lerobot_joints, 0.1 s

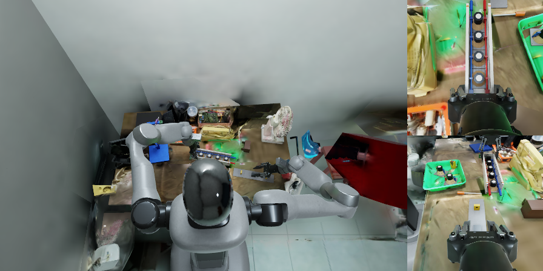R joints -49 17 -28 84 31 14 -46, 344 -308 54, 19 69 -70, 97 -26 1, 42. L joints 161 77 -71 -63 -55 9 39, 503 32 26, -7 -25 -97, -97 26 0, 65. Camera -193 9 1502, 49 -1 -87, -6 -100 -2
{"right_j1.pos": -49.5, "right_j2.pos": 17.0, "right_j3.pos": -27.5, "right_j4.pos": 83.8, "right_j5.pos": 31.4, "right_j6.pos": 13.7, "right_j7.pos": -45.7, "right_grip.pos": 41, "left_j1.pos": 161.5, "left_j2.pos": 77.1, "left_j3.pos": -70.7, "left_j4.pos": -63.1, "left_j5.pos": -55.4, "left_j6.pos": 9.3, "left_j7.pos": 38.9, "left_grip.pos": 64}

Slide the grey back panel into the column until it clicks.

{"right_j1.pos": -49.6, "right_j2.pos": 17.0, "right_j3.pos": -27.6, "right_j4.pos": 83.7, "right_j5.pos": 31.4, "right_j6.pos": 13.7, "right_j7.pos": -45.8, "right_grip.pos": 41, "left_j1.pos": 161.5, "left_j2.pos": 77.1, "left_j3.pos": -70.7, "left_j4.pos": -63.1, "left_j5.pos": -55.4, "left_j6.pos": 9.3, "left_j7.pos": 38.9, "left_grip.pos": 23}
